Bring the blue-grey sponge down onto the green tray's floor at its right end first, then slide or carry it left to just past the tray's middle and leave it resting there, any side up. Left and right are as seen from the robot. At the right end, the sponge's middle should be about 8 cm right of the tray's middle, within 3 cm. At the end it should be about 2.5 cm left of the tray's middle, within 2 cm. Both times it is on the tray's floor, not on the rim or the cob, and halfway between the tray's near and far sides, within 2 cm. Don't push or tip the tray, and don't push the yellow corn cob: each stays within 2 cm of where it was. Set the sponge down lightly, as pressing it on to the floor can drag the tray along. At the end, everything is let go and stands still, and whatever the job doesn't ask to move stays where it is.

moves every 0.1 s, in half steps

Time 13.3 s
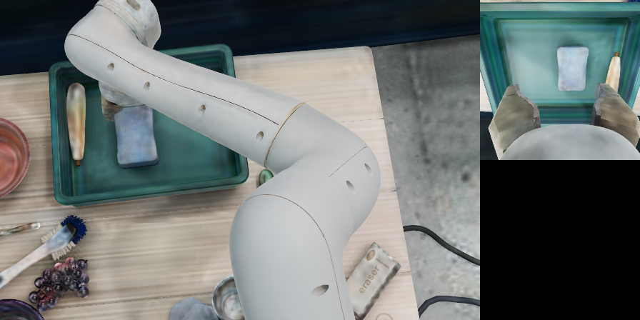C569 R460793384500600500599500511089e516698312

done
